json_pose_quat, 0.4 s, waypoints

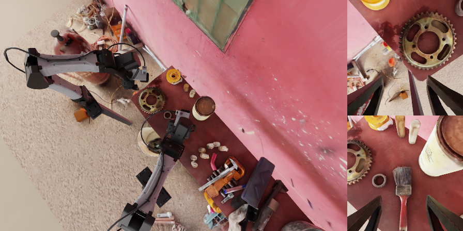R 324 -145 132, 46 35 -82, 61 -79 1, 67. L 288 168 118, 22 -17 -96, -63 -78 0, 67. Camera 225 -215 946, 12 14 -98, 77 -64 0
{"right": {"position": [0.324, -0.145, 0.132], "rotation": [0.095, -0.902, -0.307, -0.288], "gripper": 0.067}, "left": {"position": [0.288, 0.168, 0.118], "rotation": [0.046, 0.933, -0.332, 0.134], "gripper": 0.067}}

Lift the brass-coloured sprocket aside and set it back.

{"done": true}
